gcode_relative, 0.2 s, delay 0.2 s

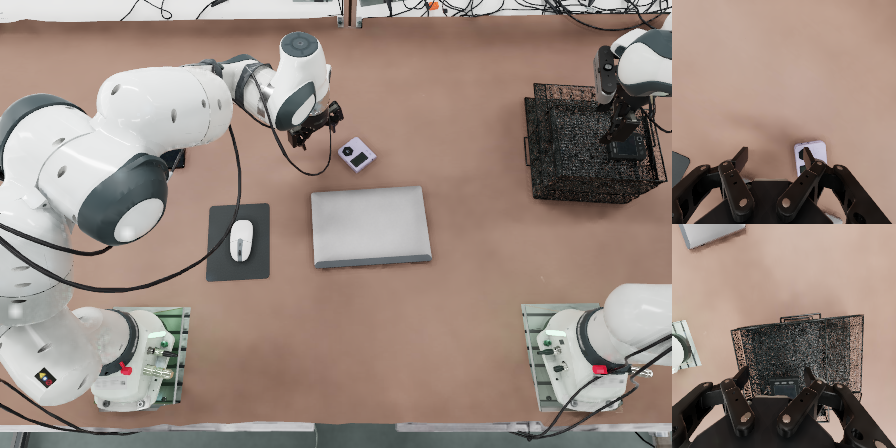R 459 -572 215, -8 -2 -100, 98 -20 -7, 88. L 516 88 81, 3 -5 -100, 52 -85 6, 88. Camera -48 35 1022, 32 1 -95, -1 -100 -1

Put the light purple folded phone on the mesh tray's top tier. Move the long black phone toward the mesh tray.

T1 G91 G1 X2.2 Y22.5 Z-0.8 A-0.1 B-0.4 C-1.5 S87.9
T2 G91 G1 X2.1 Y22.4 Z0.2 A0.3 B0.2 C-1.2 S88.0
